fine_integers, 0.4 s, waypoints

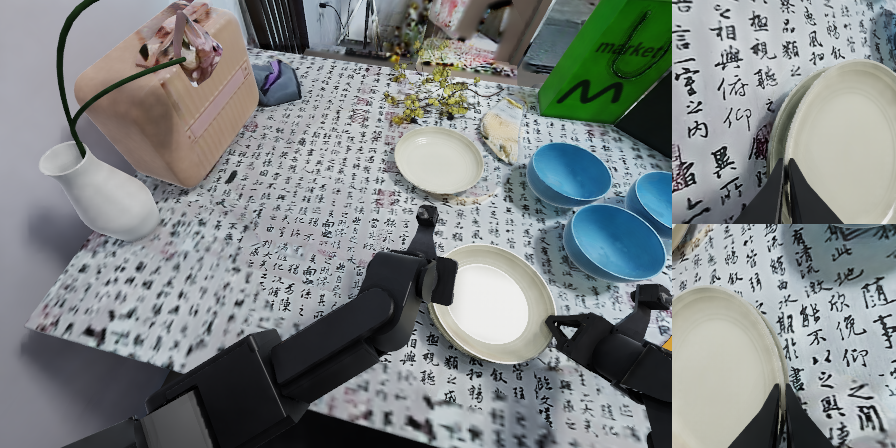R 317 -324 51, 60 10 -80, -39 -83 -40, 5. L 399 -145 50, 30 -54 -79, -38 -83 42, 5. Base. Camera 218 24 543, 50 0 -87, 0 -100 0
31718,-32424,5104,-26412,7470,-8403,465,39851,-14503,4970,25361,-3987,5486,456,0,0,0

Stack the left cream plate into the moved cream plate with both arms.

31820,-32332,4907,-26354,7432,-8465,0,40197,-14446,4939,25440,-4077,5541,0,-3,-1,4
